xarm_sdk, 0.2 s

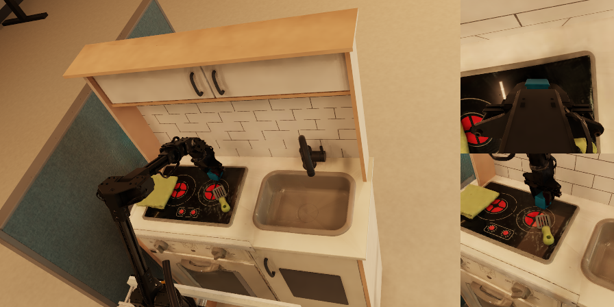R 395 26 30, 21 -3 -98, -14 -99 1, 29. Camera -180 -503 857, 55 43 -71, 29 -90 -32
arm.set_servo_cartesian([395.1, 25.5, 30.2, 179.6, -12.2, -7.7])
arm.set_gripper_position(439)

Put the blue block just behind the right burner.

arm.set_servo_cartesian([394.6, 26.2, 24.4, 179.6, -11.9, -8.1])
arm.set_gripper_position(0)
